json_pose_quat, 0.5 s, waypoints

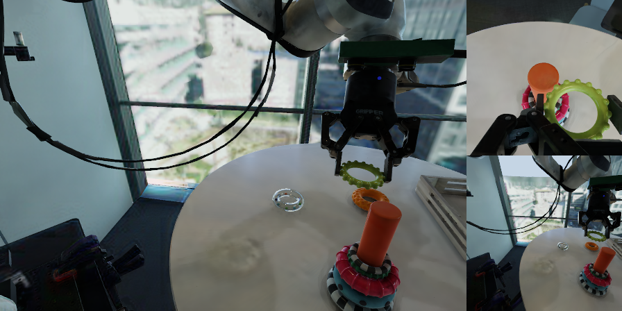R 571 -289 218, -55 -37 -75, -52 85 -4, 66. Camera 204 -434 436, 54 70 -47, 79 -62 -1
{"arm": {"position": [0.571, -0.289, 0.218], "rotation": [0.333, 0.246, -0.903, 0.112], "gripper": 0.066}}

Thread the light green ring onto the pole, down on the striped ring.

{"arm": {"position": [0.554, -0.330, 0.233], "rotation": [0.338, 0.324, -0.875, 0.126], "gripper": 0.026}}
